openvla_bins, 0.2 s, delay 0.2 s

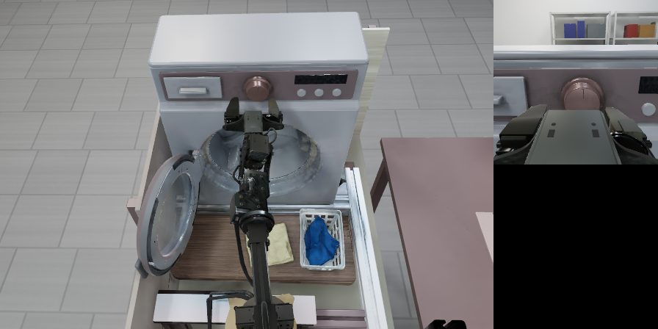R 12 -104 703, 0 -81 59, 100 -2 -3, 51. Camera 927, -4 -59 -80

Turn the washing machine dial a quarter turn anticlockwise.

128 125 132 128 128 128 255
